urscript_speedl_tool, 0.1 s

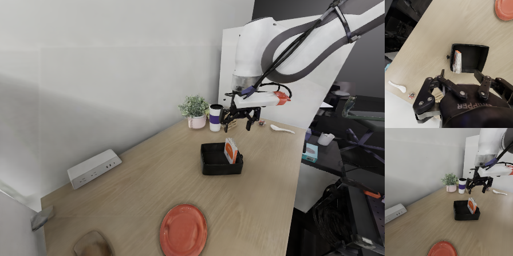R 171 289 426, 1 100 0, -100 1 -8, 88. Camera 463, -2 53 85, 100 4 0

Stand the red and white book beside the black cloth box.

speedl(in_tool([0.004, 0.014, 0.026, 0.00, 0.00, 0.00]), a=5)
rq_move(0)
